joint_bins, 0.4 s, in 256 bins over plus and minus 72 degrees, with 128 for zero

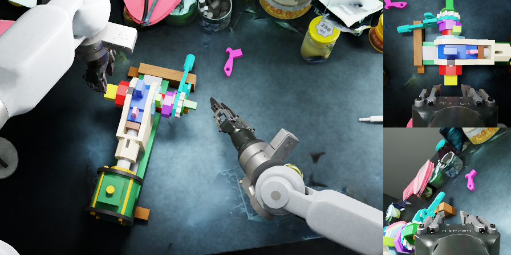R joints -60 48 -19 109 92 20 35, 508 -130 87, 86 17 -48, -27 -64 -71, 34. L joints -33 -71 96 -64 -31 11 69, 579 104 177, -3 -1 -100, -89 45 2, 43. Camera 91 33 1278, 30 -7 -95, -23 -97 0

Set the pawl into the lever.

153 137 118 116 118 100 166 86 128 128 128 128 128 128 128 106
